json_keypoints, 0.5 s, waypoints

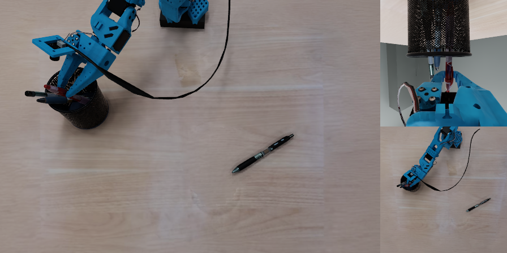R 249 -174 123, 80 -52 -31, 55 83 1, 12. Camera 466 47 538, -36 -3 -93, -6 100 0
{"arm": {"points": [154.0, -111.8, 160.3, 240.6, -187.4, 122.3, 258.3, -160.6, 122.8]}}

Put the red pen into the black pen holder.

{"arm": {"points": [155.9, -109.4, 157.8, 245.8, -180.2, 120.4, 256.8, -163.6, 120.7]}}
